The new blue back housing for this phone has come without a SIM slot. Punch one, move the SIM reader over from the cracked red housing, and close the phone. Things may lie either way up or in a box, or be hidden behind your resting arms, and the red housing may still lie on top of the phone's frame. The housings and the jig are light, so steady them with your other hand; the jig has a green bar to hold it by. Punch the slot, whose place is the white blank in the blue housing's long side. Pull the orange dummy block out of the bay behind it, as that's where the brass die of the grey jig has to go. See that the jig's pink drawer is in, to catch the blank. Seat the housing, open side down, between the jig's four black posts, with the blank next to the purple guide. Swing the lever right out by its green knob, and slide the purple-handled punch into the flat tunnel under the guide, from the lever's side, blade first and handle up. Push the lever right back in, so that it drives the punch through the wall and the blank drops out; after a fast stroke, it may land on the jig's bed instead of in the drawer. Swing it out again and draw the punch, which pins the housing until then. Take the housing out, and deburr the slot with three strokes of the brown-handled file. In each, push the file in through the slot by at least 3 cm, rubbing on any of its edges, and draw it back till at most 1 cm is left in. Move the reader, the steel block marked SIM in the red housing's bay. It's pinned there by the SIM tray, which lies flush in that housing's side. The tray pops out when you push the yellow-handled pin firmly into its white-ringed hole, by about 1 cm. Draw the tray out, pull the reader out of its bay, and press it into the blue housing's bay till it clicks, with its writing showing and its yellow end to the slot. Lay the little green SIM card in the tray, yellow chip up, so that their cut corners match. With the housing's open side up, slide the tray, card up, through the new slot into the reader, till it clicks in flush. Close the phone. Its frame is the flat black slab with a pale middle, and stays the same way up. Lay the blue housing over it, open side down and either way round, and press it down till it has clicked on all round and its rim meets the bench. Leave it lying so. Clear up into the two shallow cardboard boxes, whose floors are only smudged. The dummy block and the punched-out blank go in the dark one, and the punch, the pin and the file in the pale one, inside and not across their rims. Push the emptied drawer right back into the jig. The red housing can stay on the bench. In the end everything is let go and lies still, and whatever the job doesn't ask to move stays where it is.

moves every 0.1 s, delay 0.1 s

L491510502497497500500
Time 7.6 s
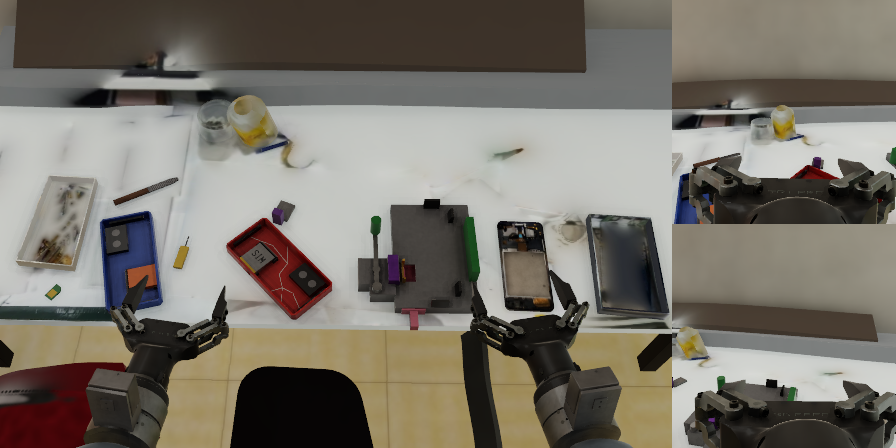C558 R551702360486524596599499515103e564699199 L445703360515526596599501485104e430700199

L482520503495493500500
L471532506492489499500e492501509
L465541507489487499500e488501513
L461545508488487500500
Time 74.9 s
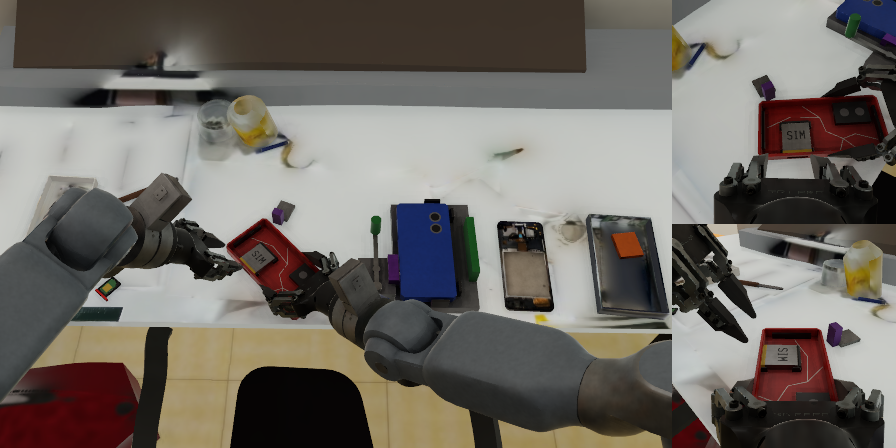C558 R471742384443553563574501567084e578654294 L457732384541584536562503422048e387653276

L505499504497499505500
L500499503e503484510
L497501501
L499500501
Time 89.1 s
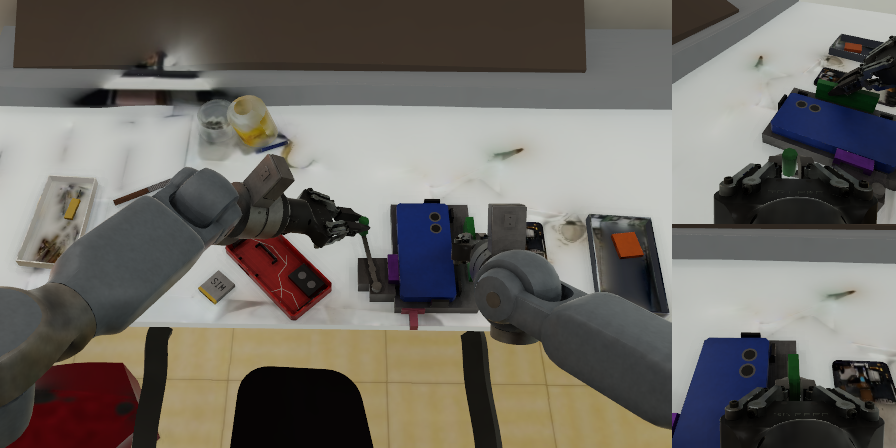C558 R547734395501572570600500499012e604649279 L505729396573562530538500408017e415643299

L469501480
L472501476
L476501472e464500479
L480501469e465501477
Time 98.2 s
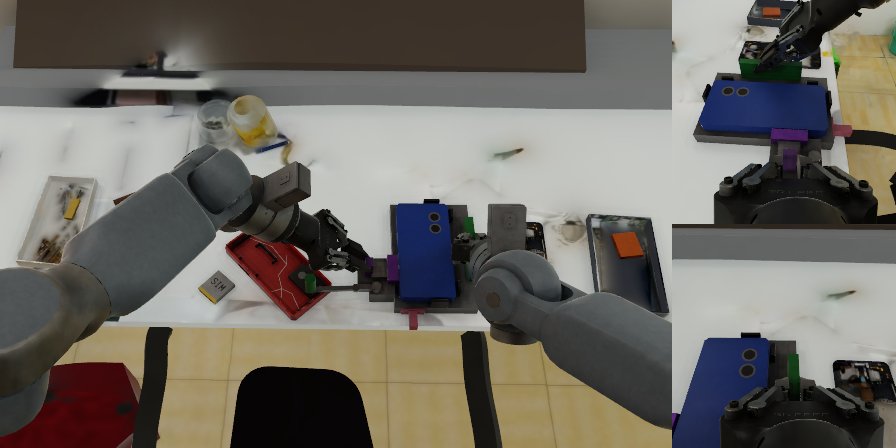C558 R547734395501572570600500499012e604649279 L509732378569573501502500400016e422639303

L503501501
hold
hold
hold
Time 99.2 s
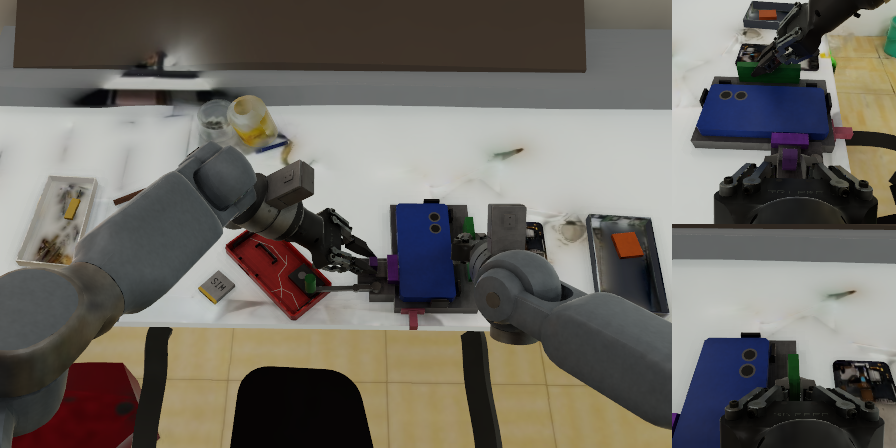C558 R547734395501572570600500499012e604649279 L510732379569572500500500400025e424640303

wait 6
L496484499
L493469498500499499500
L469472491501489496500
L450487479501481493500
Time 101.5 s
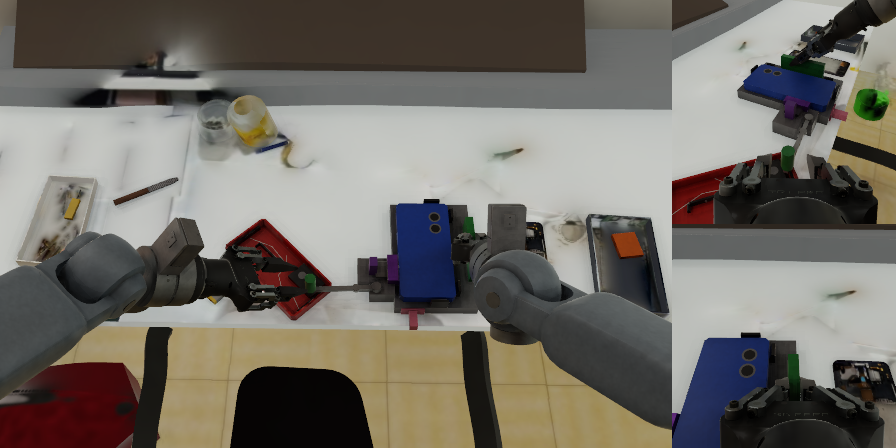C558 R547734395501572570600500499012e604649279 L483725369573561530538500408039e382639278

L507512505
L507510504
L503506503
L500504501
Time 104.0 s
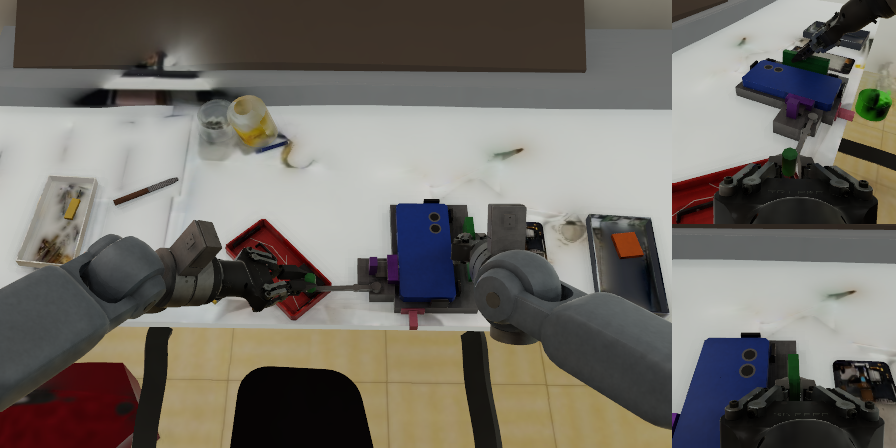C558 R547734395501572570600500499012e604649279 L486729372573561530538499408017e387642282

L507501534
L512501536
L517501533
L521501530
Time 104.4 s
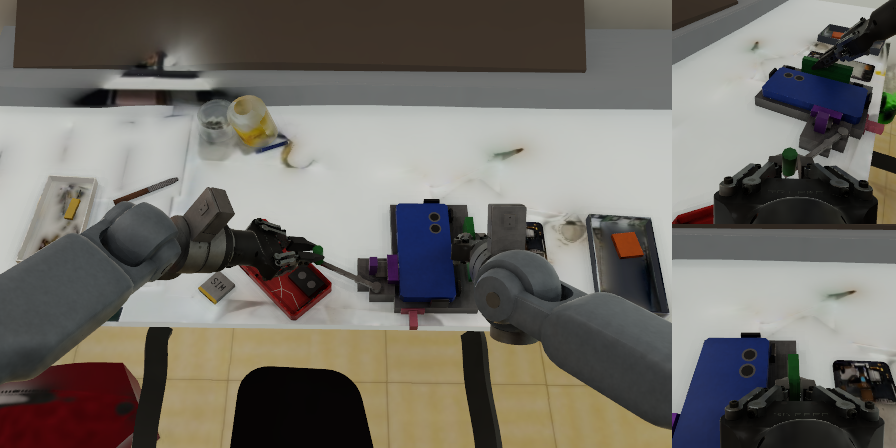C558 R547734395501572570600500499012e604649279 L490729385573561530539499408017e397644289

L518501520
L513501512
L509501507
L509501506
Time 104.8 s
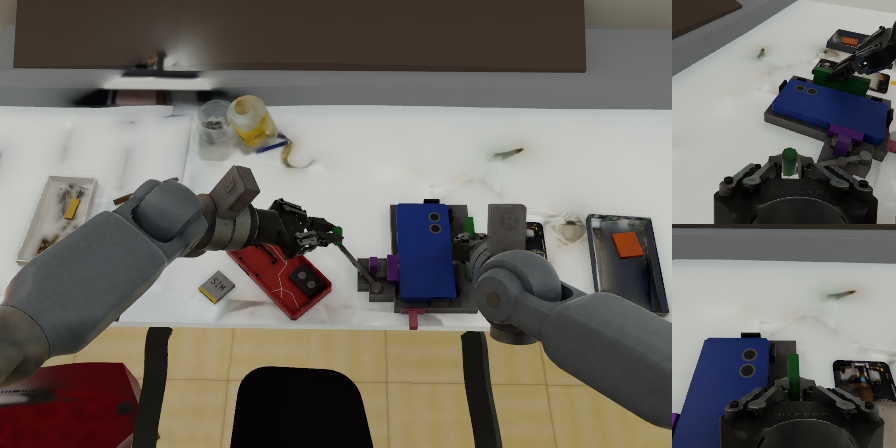C558 R547734395501572570600500499012e604649279 L497729392573561530539500408017e407645295

L508501505
L509501505e509507502
L509501505e509507502
L510501505
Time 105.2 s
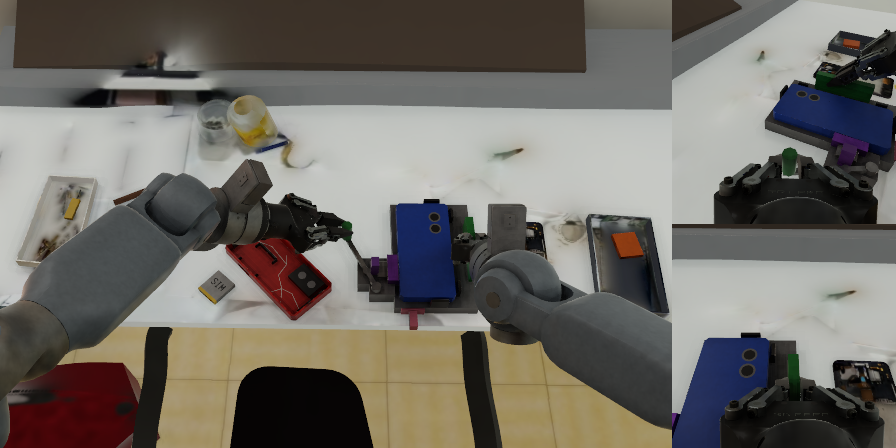C558 R547734395501572570600500499012e604649279 L501729394573561530538500408017e411647296

L510501504
R498500499 L512501503
R497500499 L513501502
R497500499 L512501502
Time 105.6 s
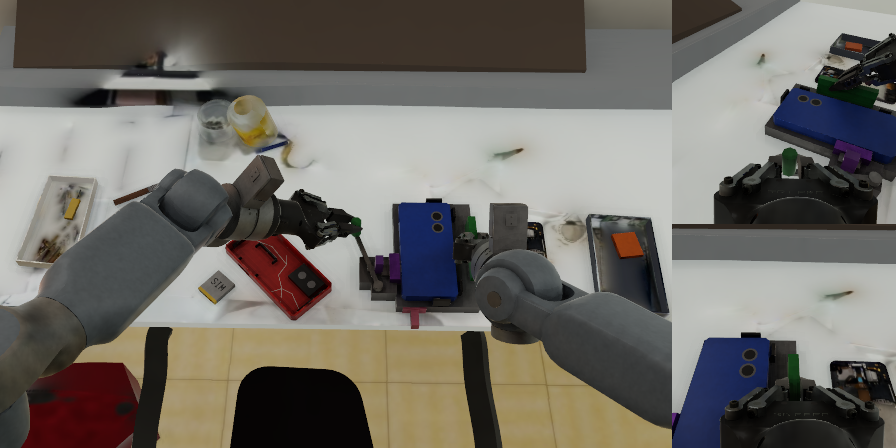C558 R548734395501572570600500498012e604649279 L505729396573561530539500408017e414648298

L511501502
L511501501
L511501501
L511501500
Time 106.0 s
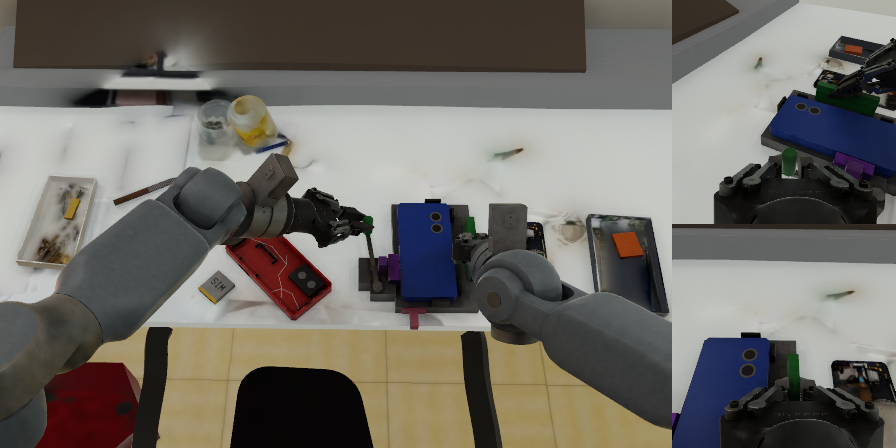C558 R547734395501572570600500499012e604649279 L509729397573561530538500408017e418648299

L510501500
L510501499
L506501500
L505501499
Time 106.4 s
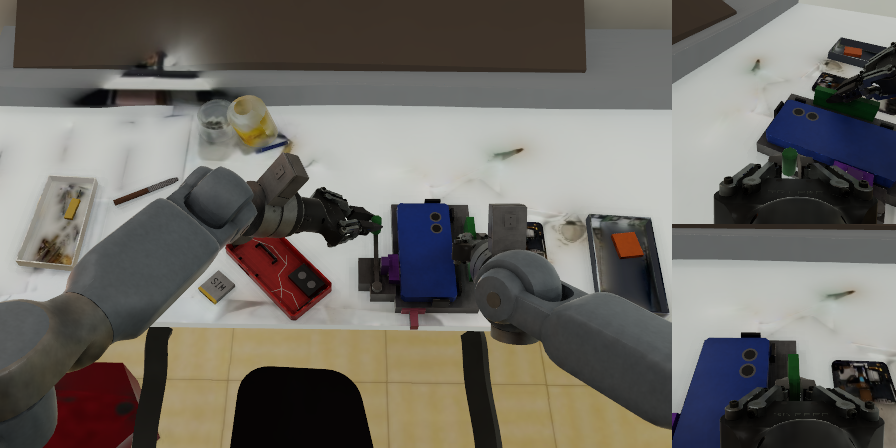C558 R547734395501572570600500498012e604649279 L512729397573561530539499408017e420648299

L505501499
L504501498
L504501498
L504501498
L504501498
L504501498
L504501498
L504501498
L504501498
L504501498
L504501498
L504501498
L504501498
L491501497
L477501497
L466501492
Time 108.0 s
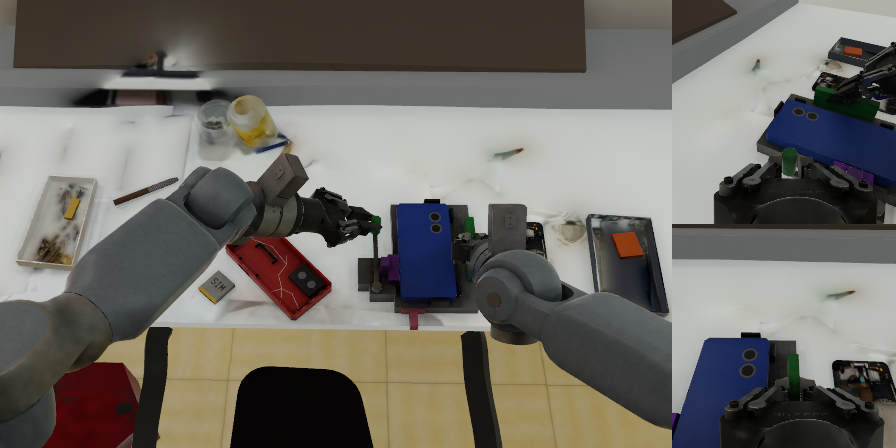C558 R546734394500572570600501499012e604649279 L511729396573561530538499408017e418648298

R505500501 L462501490
R505500501 L465501482
R505500501 L468501478
R505500501 L474501472
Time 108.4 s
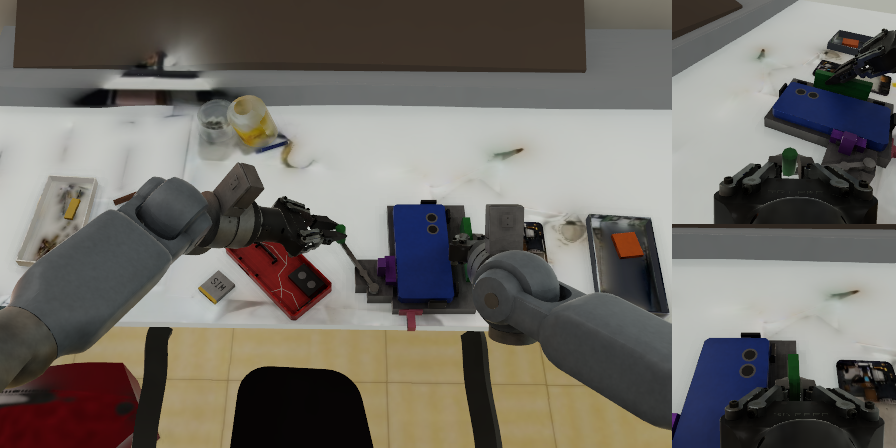C558 R546734394500572570600501500012e604650279 L496729392573561530539499408017e406647294

R505500501 L478501468
R504500501 L484501464e466502473
R504500501 L489501462e469504472
R504500501 L496501466
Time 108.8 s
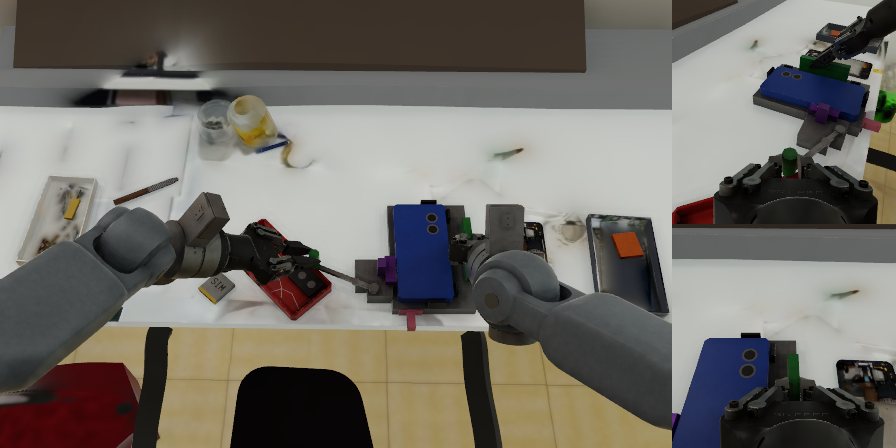C558 R546734394500572570600501499012e604650279 L487729380573561530539500408017e392646285

R504500501 L500501471
R504500501 L502501482
R503500501 L502501492
R502500500 L501501498500500500524
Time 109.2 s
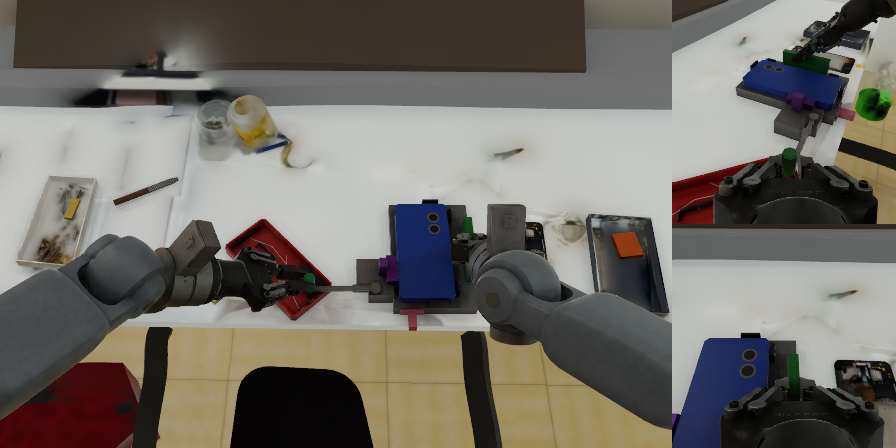C558 R547734394500572570600501499012e604649279 L486729371573561530539499408017e386646279

L500501499501500501524
L500500500501500500520
L500497503501500500506
L499497503
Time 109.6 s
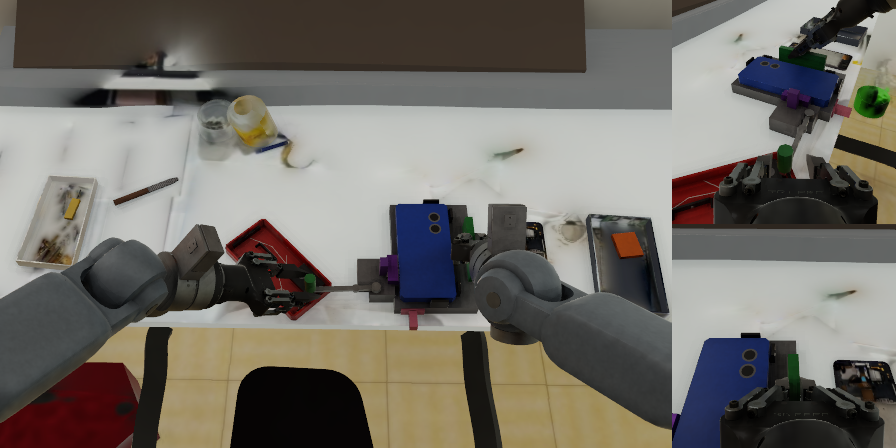C558 R547734394500572570600501499012e604649279 L487731370573562529538499407039e385646279

L499497503
L500496504
L500496504
L500496504
L499496504
L499496504
L499497503
L499497502
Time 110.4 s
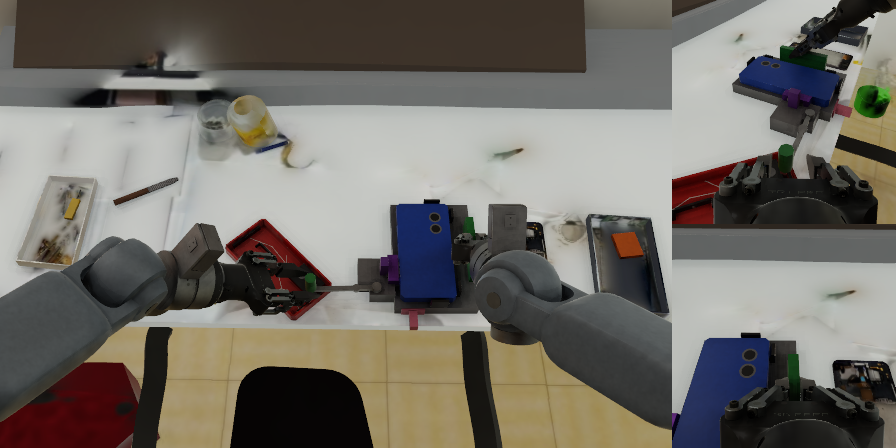C558 R547734394501572570600501499012e604649279 L487730370573562530538500407039e386646279

L499498501
hold
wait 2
L497486500
L494473498500501500500
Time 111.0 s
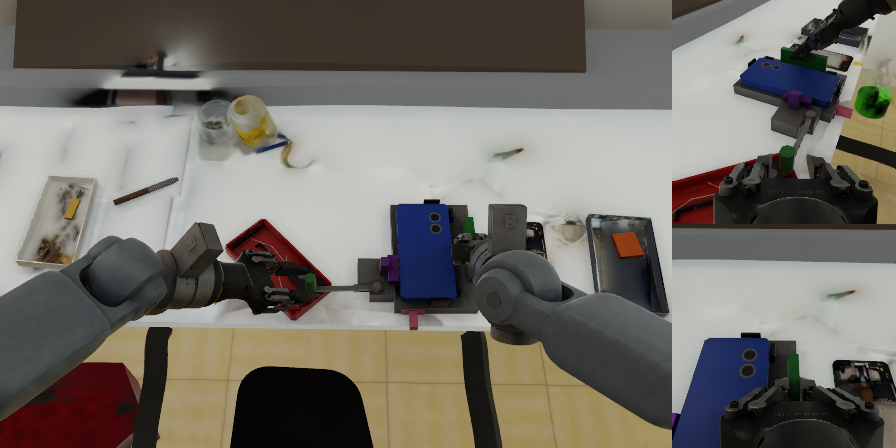C558 R547734394501572570600501499012e604649279 L486729370573562530538500408039e386645280

L519476508501512503500
L545490516501523507500
L555497523501525508493
L540500527501521508493
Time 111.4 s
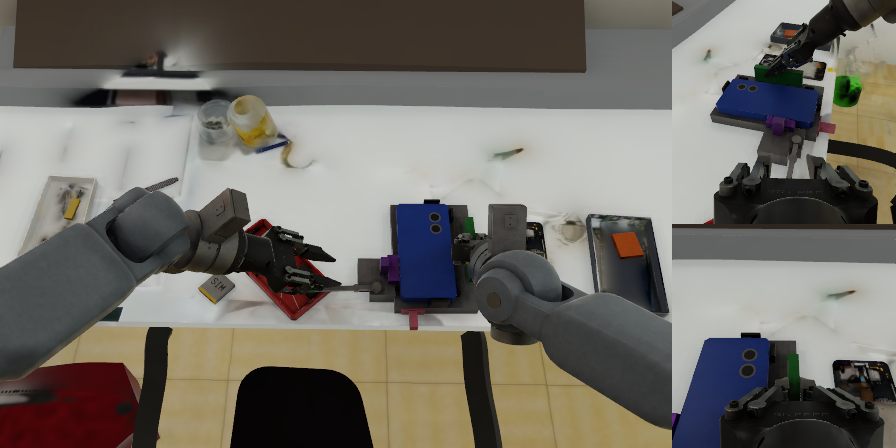C558 R547734394501572570600501499012e604649279 L498722372574566513516502401038e396642289

L524503523501514507494e561500531
L517502518501509505500e549502520
L505502510500503502500
L501502505
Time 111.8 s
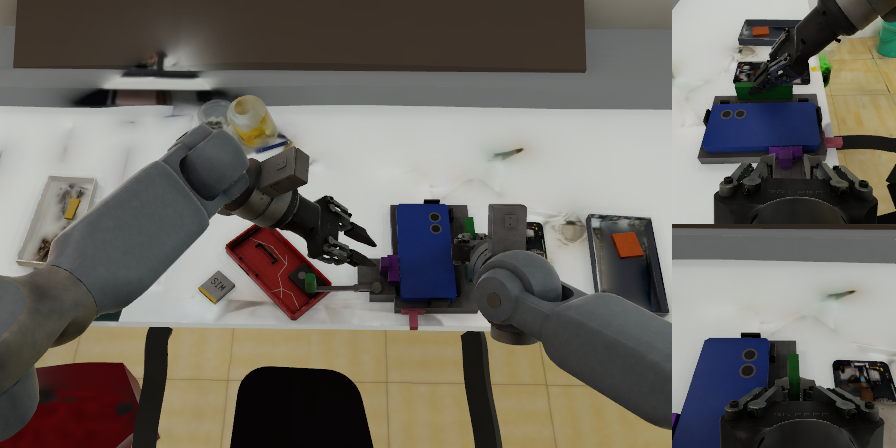C558 R547734394501572570600501499012e604649279 L510722378570571500495504400032e418641301

L497502502
hold
hold
hold
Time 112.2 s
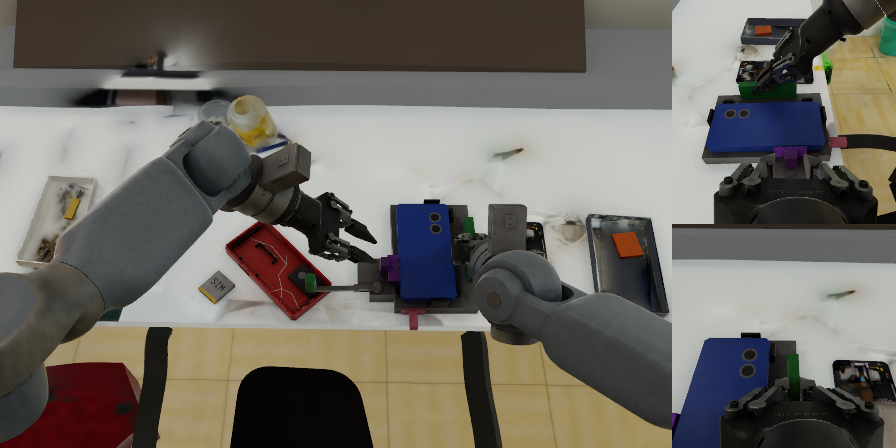C558 R547734394501572570600501499012e604649279 L509723379570572500496504400032e420641302

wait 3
L507508499498499500500
L513516499496497500500
L513518498496497500500
L506516500
L502513502
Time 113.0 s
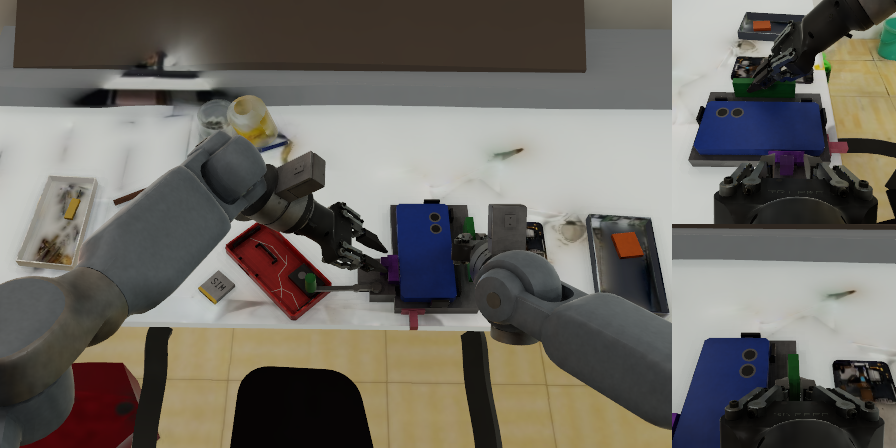C558 R547734394501572570600501499012e604649279 L514728378570572499498500400032e425644302

L503513501
L502508501
L499503501
L498500502500499500468
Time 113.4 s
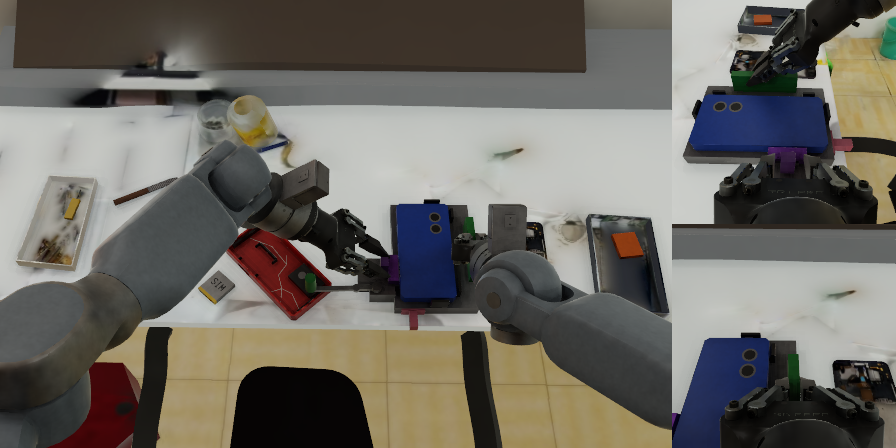C558 R547734394501572570600501499012e604649279 L515732378570572499498500400032e428646302

L499500502500499500468
L499500501500499500478
L499500500500500500485
L499500500500500500485
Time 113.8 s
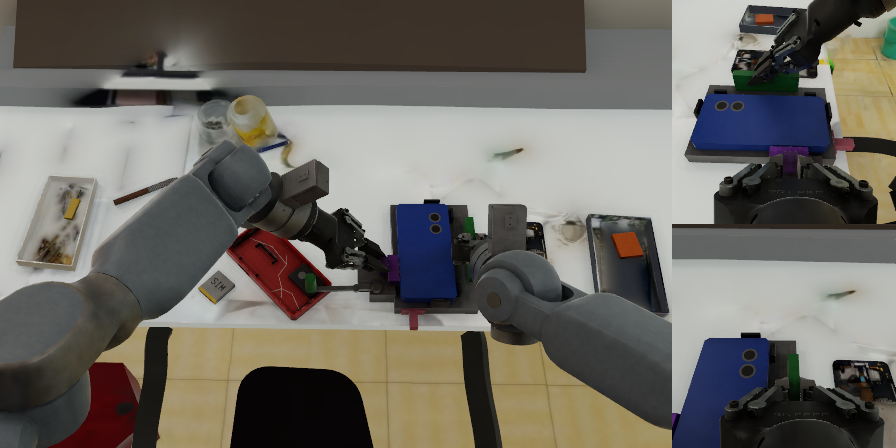C558 R547734394501572570600500499012e604649279 L515732378570572499499500400016e427646302

L499500500500500500485
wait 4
L493500500
L486500500
L481500500
L482500500
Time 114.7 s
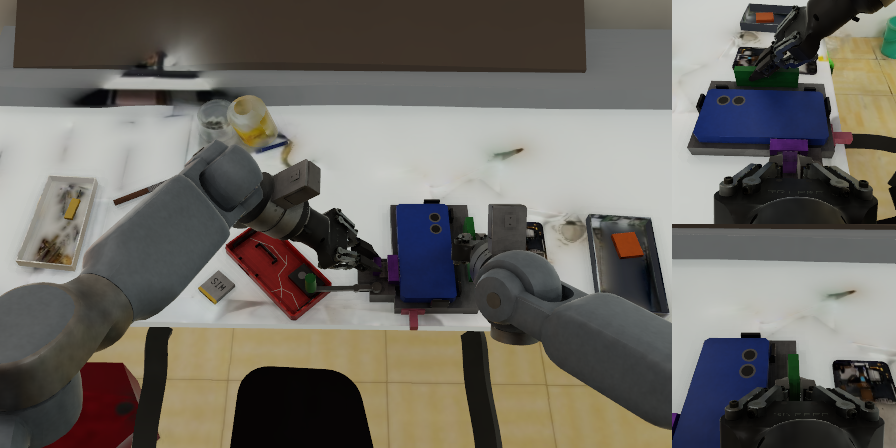C558 R547734394501572570600500499012e604649279 L511732378570572499499500400016e425646302

L483500500
L484500500
L490500500
L496500501
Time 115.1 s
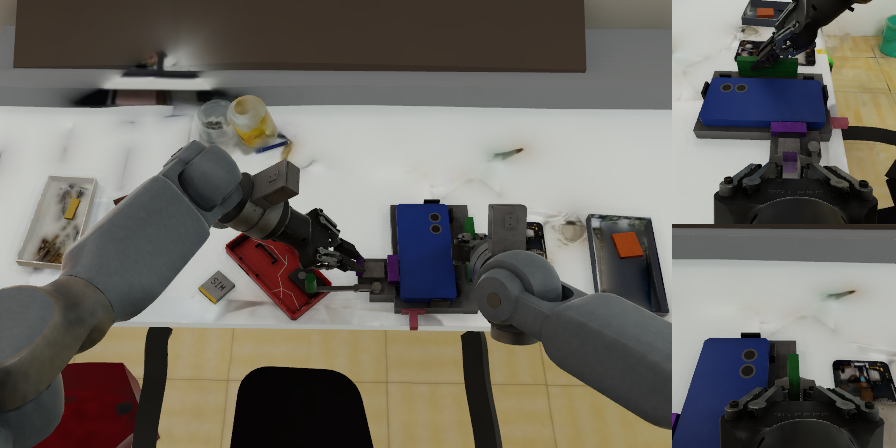C558 R547734394501572570600500499012e604649279 L505732378570572499499500400016e422645301

hold
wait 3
R500500500500500500523 L497486501
R499500500500500500523 L494472501500499500490
R499500500500500500520 L471476503503492498490
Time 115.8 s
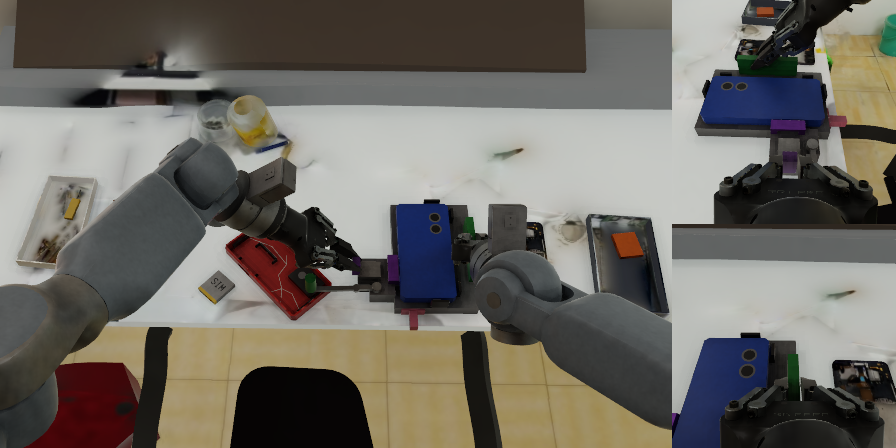C558 R547734394501572570600500499021e604649279 L504729378569572499499499400016e418644300

R499500500500500501506 L452489504504486496490
L438502500503484496490
L442501499504484496490
R498487498 L442501500504482496490e453510458
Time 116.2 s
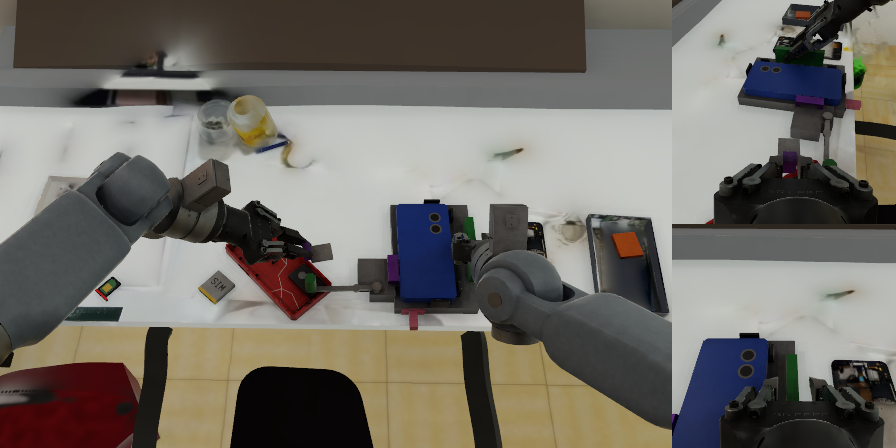C558 R547734394501572570600501498034e604649279 L482725382570569517519505402016e398642290

R498474495 L439501501503481496490e458511456
R485472494493499500500 L440502500501480497490
R472479491485499500500 L439501502500478497490
R459488495480499500540 L439501503500477498490
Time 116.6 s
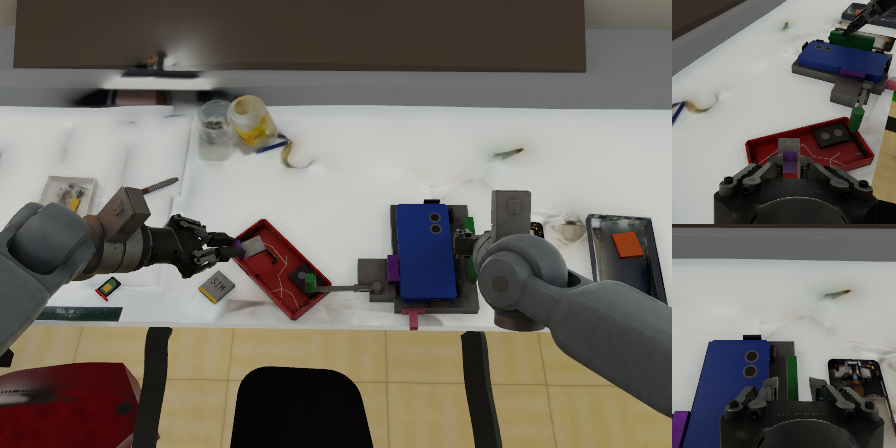C558 R545728391501578563600500498034e604646281 L456726384565565540547507412016e381645274

R459498497477499500540 L438502502500477498490
R469503500482500500540 L438501502499477498490
R483501503488501499533 L436503502498476498490e485505469
R494502501494501499521e485481514 L437502503498475499490e489506472
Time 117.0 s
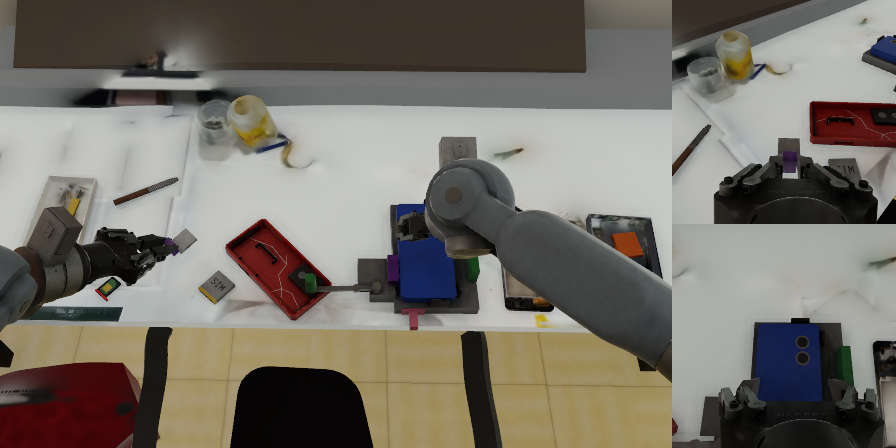C558 R530727389500592539600501499080e590643292 L429727387549564559574504433016e372644262

R497499502499500500511e496478509 L436502503497474499490
R504499502 L436502503495473500490
R501500500 L436501504494472500490
Re499487504 L441501503495474500490
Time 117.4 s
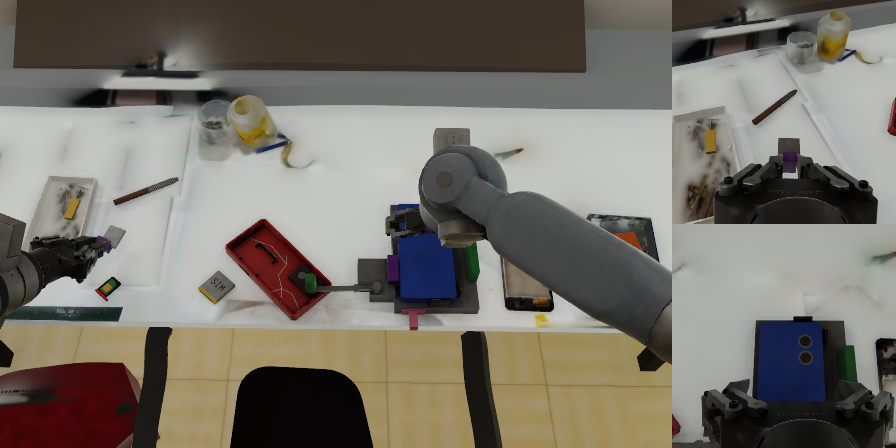C558 R529727389500593536600500499096e587637296 L402729389524568569594501467016e368645254

Re498483505 L445501503495476500490
R500498501 L461511501496484501490
L479518502499491500490
R498500500 L494521499499496500490
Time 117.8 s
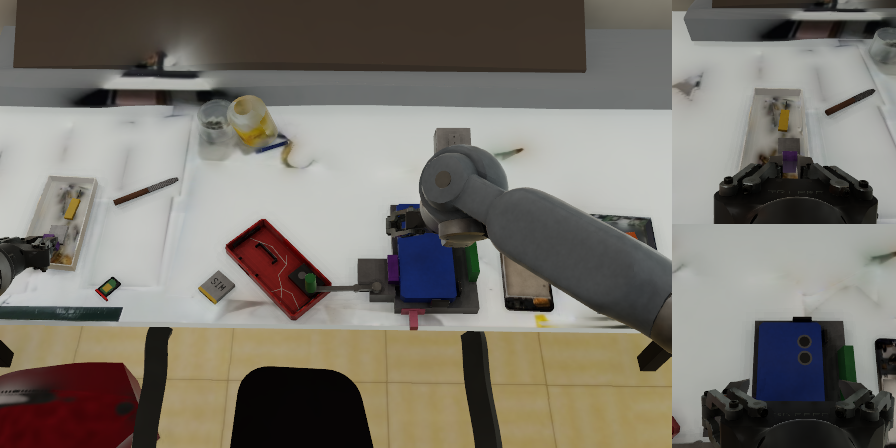C558 R530727389500593536600500498096e587633297 L384731391504572569600501494016e368646253

R498500500e497486504 L496516499
Re497483505 L499510501
R501498501 L500510500
L500506499
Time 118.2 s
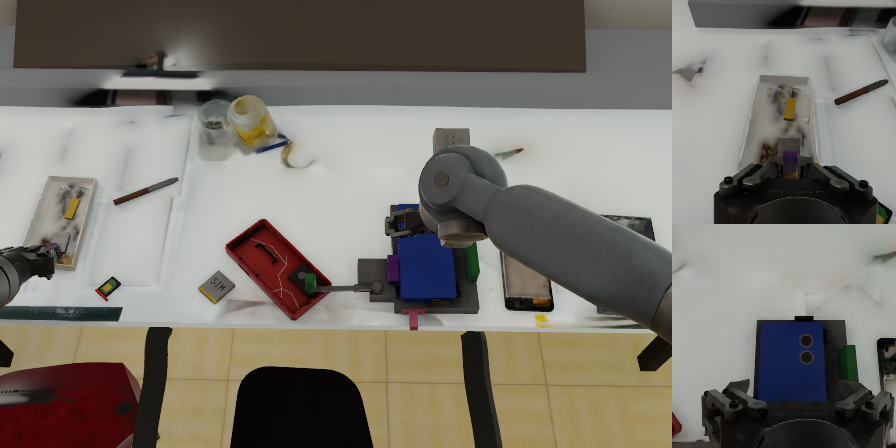C558 R529727389500593536600501499096e587630298 L382737391502573569600501497016e370649255

L500502499
L500500500500500499514
L500500500500500499511
L499500500500500500509
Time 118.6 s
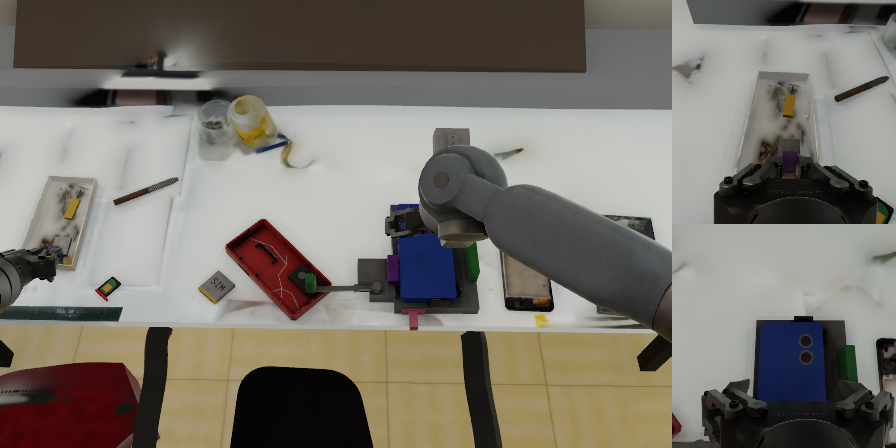C558 R529727389500593536600500499096e587629298 L383738390502573568600501496020e370649255

hold
hold
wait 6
R500511504
R499522509
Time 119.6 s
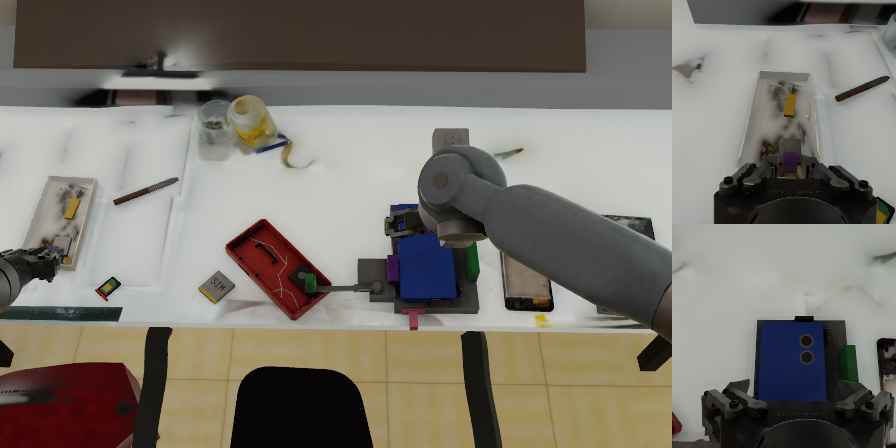C558 R529728390500593536600501499096e586630298 L382738390502573568600501496025e370649255

R501525508
R503520506
R503515505e490498504
R502513504e490495505
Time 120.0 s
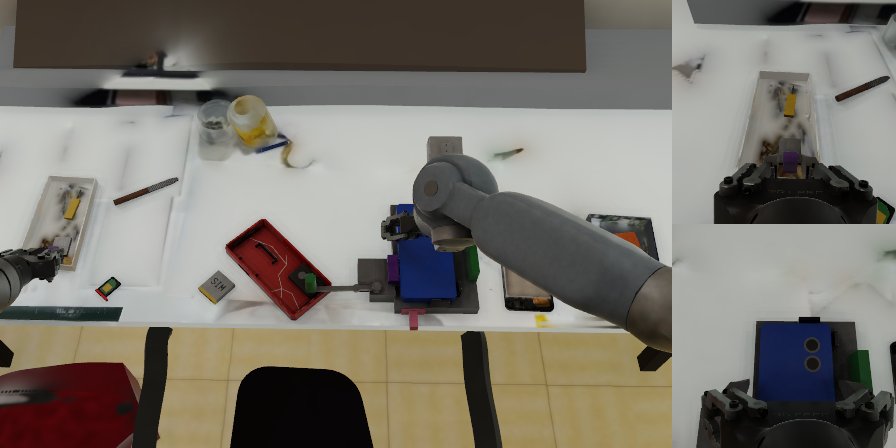C558 R528736392500593536600501499096e582633299 L382738390502573568600501496025e370649255

R503505504
R503501503
R501500501500501500460
R501500501500501500460
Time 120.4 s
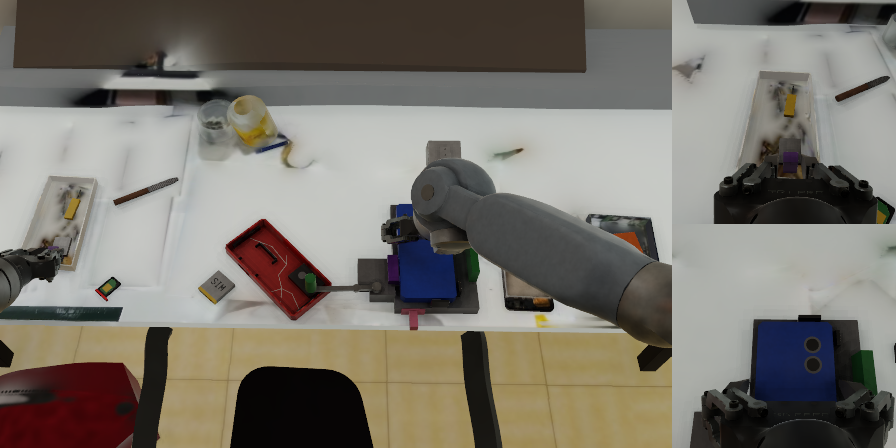C558 R529738393500593536600500499091e580632301 L382738390502573568600501496025e370649255

R500500500500500500460
R500500500500500500460
R500500500500500500460
R500500500500500500460
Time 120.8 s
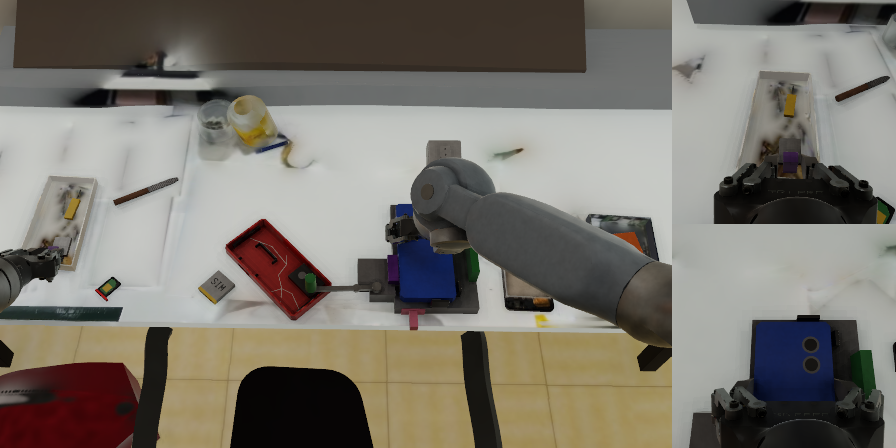C558 R529738393500593536600500498084e579632301 L382738390502573568600501496025e370649255

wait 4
R500496500 L501485499
R500491500 L502471497501500500500
R500486501 L521467494509505510500
R500484501 L544475488515510519500
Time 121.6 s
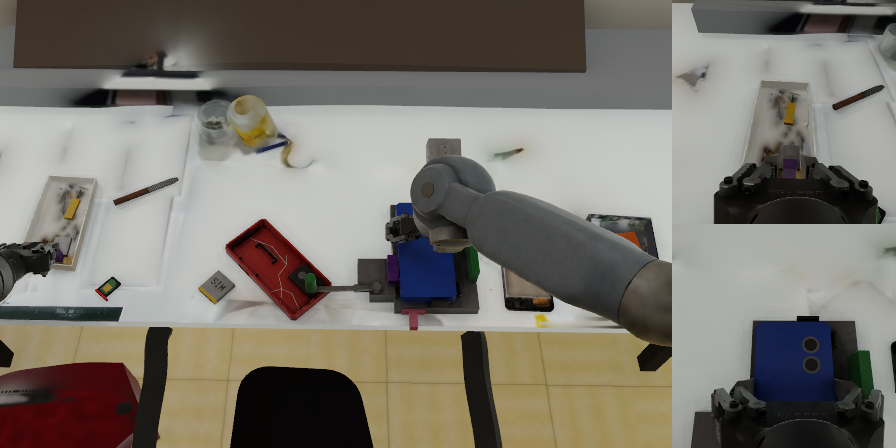C558 R529736393501593536600500498084e580630301 L382730390500570571600504497025e368647252

R496475501501501503490e507480500 L570487479516514522540
R491466501503501505490e511476499 L571487478518515523540
R478455504507503511490 L570486478519515524540
R464452502510506518490 L568488477518514524540
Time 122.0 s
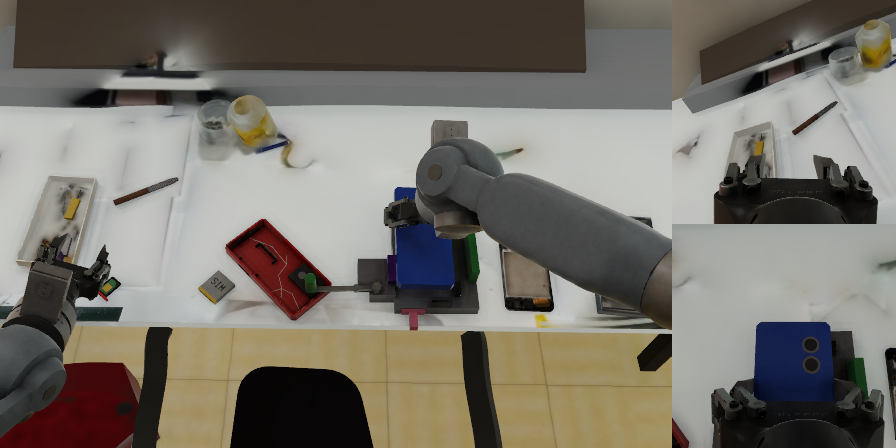C558 R526725394496592539600506496084e584624300 L403721384493547588591540486060e367647247

R450452501512507523490 L570488478518514523534
R443455500514508526490 L566488479519513524522e515529503
R437471499515509529490e514534488 L564489479519513524509e517530504
R434485498516509531490e505551488 L562490479518512524500
